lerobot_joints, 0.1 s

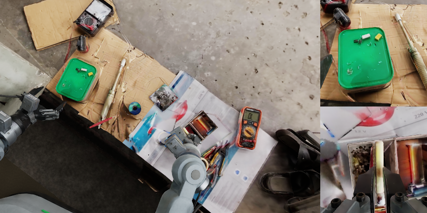R joints -61 72 28 92 -55 -26 -63, 486 -280 144, 43 7 -90, 81 -48 34, 9. L joints 93 -70 -26 -115 -18 27 -5, 418 224 232, 81 -10 -58, -13 -99 0, 101. Camera 361 -217 1198, 17 8 -98, 41 -91 0
{"right_j1.pos": -61.1, "right_j2.pos": 71.7, "right_j3.pos": 27.7, "right_j4.pos": 91.9, "right_j5.pos": -55.0, "right_j6.pos": -26.5, "right_j7.pos": -63.1, "right_grip.pos": 9, "left_j1.pos": 93.0, "left_j2.pos": -69.7, "left_j3.pos": -26.4, "left_j4.pos": -115.2, "left_j5.pos": -18.0, "left_j6.pos": 27.2, "left_j7.pos": -5.2, "left_grip.pos": 100}

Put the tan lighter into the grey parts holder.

{"right_j1.pos": -62.0, "right_j2.pos": 71.4, "right_j3.pos": 28.6, "right_j4.pos": 92.5, "right_j5.pos": -54.9, "right_j6.pos": -25.6, "right_j7.pos": -63.1, "right_grip.pos": 0, "left_j1.pos": 93.0, "left_j2.pos": -69.7, "left_j3.pos": -26.4, "left_j4.pos": -115.2, "left_j5.pos": -18.0, "left_j6.pos": 27.2, "left_j7.pos": -5.2, "left_grip.pos": 100}
